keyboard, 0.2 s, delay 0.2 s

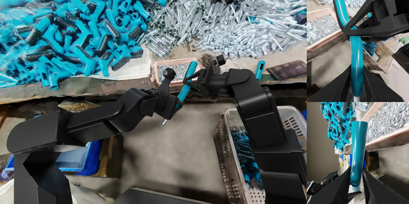R 88 419 312, -76 49 43, 52 85 -7, 27. L 45 440 241, 65 69 31, 67 -33 -66, 27. Camera 1149, -7 86 50, 100 8 0

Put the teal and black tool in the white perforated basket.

R> x27 L> z25
